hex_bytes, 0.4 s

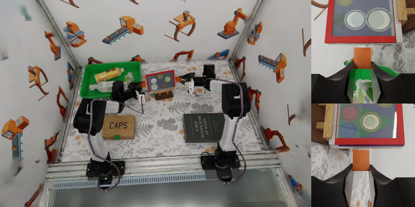R 141 841 696, -93 27 24, -12 -86 49, 25. L -110 837 650, 76 22 61, 11 89 -45, 25. Camera 950, -2 85 52, 100 2 0

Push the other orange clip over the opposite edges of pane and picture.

7F47F38098017F37FAFFF800800800800800800FFF
